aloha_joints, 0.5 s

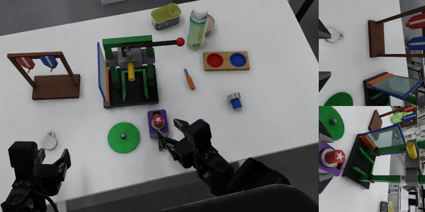R joints 6 -26 37 -102 -24 13 -12, 407 -38 86, 78 44 -43, 46 -89 -8, 49. L joints 15 63 -28 -121 61 14 31, 376 266 117, 75 -13 -65, -17 -98 -1, 53. Camera 136 32 900, 39 -6 -92, -16 -99 0
[0.259, 1.094, -0.490, -2.117, 1.057, 0.243, 0.548, 0.50, 0.105, -0.445, 0.650, -1.787, -0.427, 0.234, -0.207, 0.46]

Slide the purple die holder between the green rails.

[0.223, 1.108, -0.463, -2.282, 1.151, 0.340, 0.708, 0.50, 0.181, -0.540, 0.560, -1.933, -0.517, 0.345, -0.275, 0.47]
